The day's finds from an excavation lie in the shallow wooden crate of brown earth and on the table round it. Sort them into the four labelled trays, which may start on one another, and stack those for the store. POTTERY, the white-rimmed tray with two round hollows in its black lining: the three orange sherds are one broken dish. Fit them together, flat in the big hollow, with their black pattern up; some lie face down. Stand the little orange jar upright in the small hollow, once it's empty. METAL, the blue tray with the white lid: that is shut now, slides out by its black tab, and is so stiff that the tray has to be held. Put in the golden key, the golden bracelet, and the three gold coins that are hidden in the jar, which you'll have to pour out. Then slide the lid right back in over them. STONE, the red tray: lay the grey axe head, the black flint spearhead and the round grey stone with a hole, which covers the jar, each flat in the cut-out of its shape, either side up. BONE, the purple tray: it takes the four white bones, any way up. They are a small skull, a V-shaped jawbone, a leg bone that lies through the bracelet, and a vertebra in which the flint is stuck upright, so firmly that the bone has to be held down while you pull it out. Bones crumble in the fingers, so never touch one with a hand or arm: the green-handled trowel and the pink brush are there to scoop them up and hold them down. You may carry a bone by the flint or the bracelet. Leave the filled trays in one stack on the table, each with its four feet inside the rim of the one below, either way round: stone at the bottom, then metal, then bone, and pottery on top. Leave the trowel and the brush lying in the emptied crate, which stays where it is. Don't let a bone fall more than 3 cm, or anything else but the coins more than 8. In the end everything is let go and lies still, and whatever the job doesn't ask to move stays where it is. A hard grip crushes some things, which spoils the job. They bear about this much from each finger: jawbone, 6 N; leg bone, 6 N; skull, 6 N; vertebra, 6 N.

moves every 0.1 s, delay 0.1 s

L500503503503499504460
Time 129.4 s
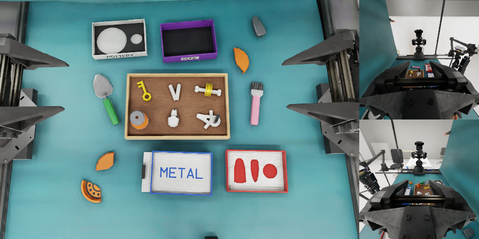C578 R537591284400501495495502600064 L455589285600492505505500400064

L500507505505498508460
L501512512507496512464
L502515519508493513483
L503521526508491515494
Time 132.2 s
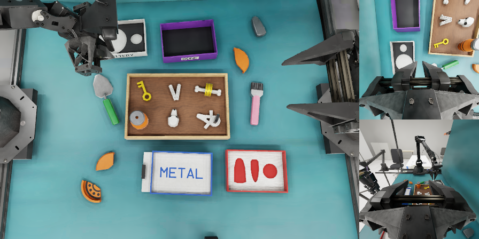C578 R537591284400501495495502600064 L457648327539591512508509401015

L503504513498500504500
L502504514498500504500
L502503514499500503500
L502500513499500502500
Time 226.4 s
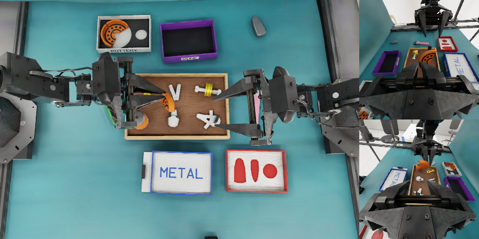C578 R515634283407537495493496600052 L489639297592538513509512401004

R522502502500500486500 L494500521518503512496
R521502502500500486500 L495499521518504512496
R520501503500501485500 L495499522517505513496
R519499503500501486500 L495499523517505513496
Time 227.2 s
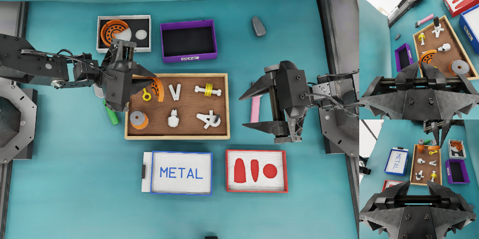C578 R531636283426567495492498600052 L484643309577561520481552416004

R517496502501500484500 L494499523513508514496
R517497501500500483500 L494499523512509514496
R517497501500500482500 L493500523511509515496
R518496501500500481500 L493501523509509515496
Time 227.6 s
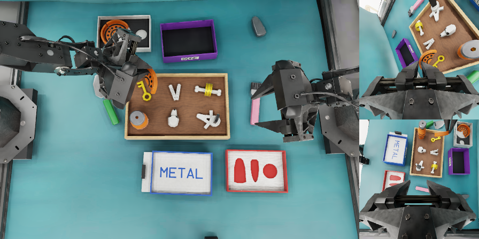C578 R538637284442581496491498600052 L482644315567571522460559430004

R518497502500500480500 L493504523507509515496
R519497502500500479500 L492505523507509516496
R517499502501500477500 L492504522506510516496
R515498501501500476500 L492504522505511516496
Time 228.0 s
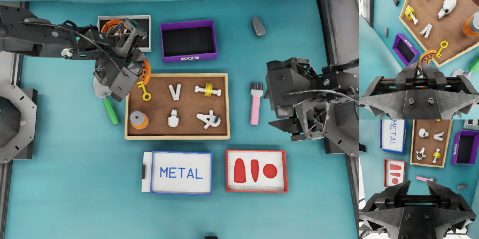C578 R545636284463593496491500600052 L479646321555581521439556443004

R510498501500500475500 L492504523504511515496
R507498500500500475500 L491504523503511515496
R504499500500500482500 L491505522501512515496
R502499500500500489500 L491504522500512515496
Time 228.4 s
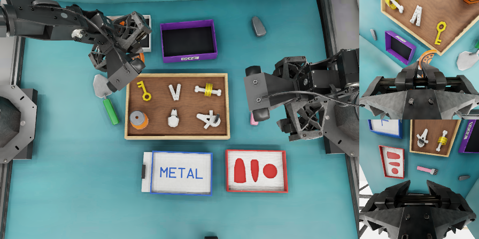C578 R550637284491600497491502600052 L477649327541589518421545459004

R500498501500500495500 L491504523500513515496
R499498501 L491503523500514514496
R498498501 L491503522499515514496
R498498501 L490503523498515514496
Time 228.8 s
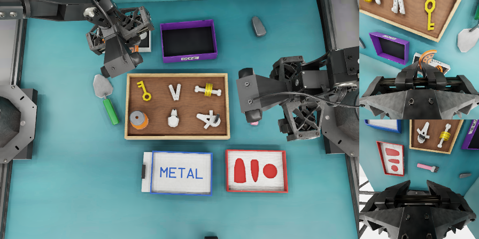C578 R551637284497600497491502600052 L474652333527596512407529476004

L490503522497515513496
L490504522496515512496
L493502515497509508496
L494502513497507506496
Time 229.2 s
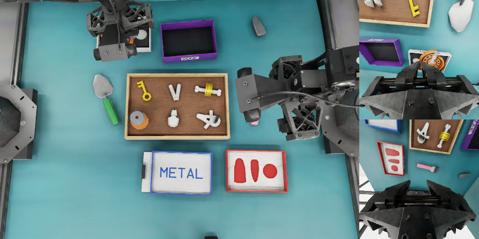C578 R551636284498600497491502600052 L470655339513599505401513495004

L496503512497508506496
L495503512497508505496
L496501510497505504496
L497500509498503502496
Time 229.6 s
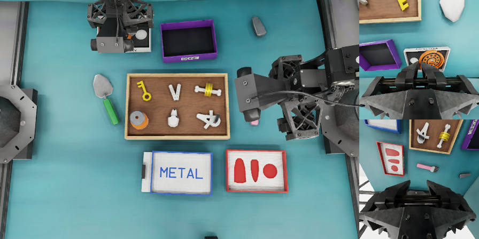C578 R550636285498600497491502600052 L469657341506600501400506505004

L498502507498502502496
L498504506498503502496
L497502506499502502496
L499500505
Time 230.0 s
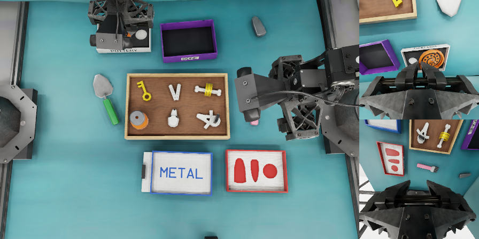C578 R550636285498600497491502600052 L468659342503600499401503510004

L500500505
L499499503
L499498503
L499498504
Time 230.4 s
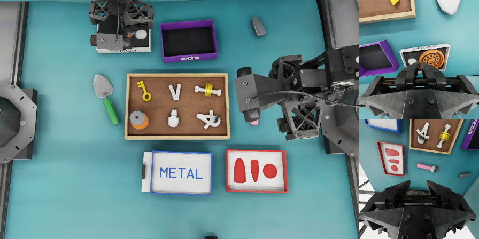C578 R550636285498600497491502600052 L468660343502600499401502510004

L499497503
L499497503
L500496503
L501497501
L501497501
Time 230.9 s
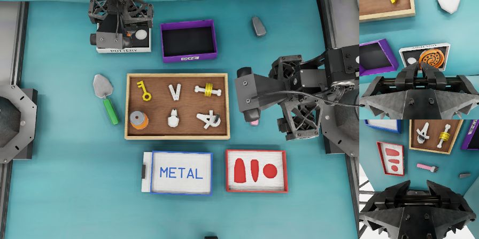C578 R550636285498600497491502600052 L468660344502600499401502510004

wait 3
L501501501
L500502501499498500496
L500504501
L500505500
L499509499
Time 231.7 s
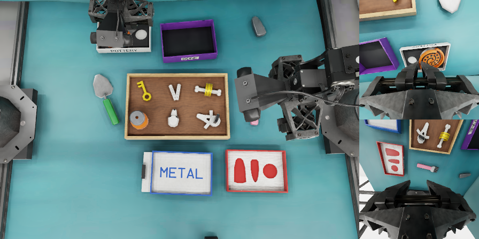C578 R550636285498600497491502600052 L468660344503600498400503509004

L500510500
L499510499
L499509498
L498509498
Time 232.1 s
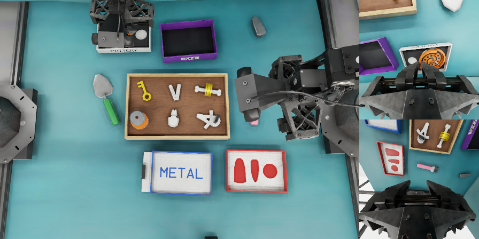C578 R550636285498600497491502600052 L468661344503600498400503509004

L497509498
L497507498
L497506498
L497507498
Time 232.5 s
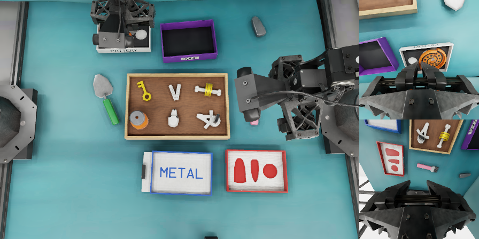C578 R550636285498600497491502600052 L468662345503600499400504509004

L497506497
L497505498
L498503499
L498502499
